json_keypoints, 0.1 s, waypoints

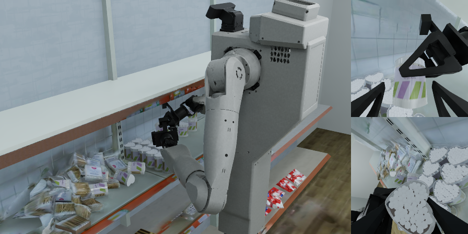R 467 -16 173, 37 83 -42, 44 -56 -70, 50. L 439 7 167, 73 -68 2, -68 -72 13, 76. Camera -678 1473 913, 54 -77 -34, -81 -58 0
{"right": {"points": [422.8, -115.4, 223.8, 452.1, 3.2, 197.8, 482.8, -35.4, 148.9]}, "left": {"points": [351.9, 89.1, 164.2, 406.7, -27.5, 173.2, 472.0, 41.6, 160.9]}}

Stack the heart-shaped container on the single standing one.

{"right": {"points": [433.3, -134.8, 225.4, 463.8, -18.1, 195.9, 492.2, -54.2, 151.6]}, "left": {"points": [336.7, 113.4, 156.6, 390.8, -4.0, 163.3, 456.9, 66.0, 149.9]}}
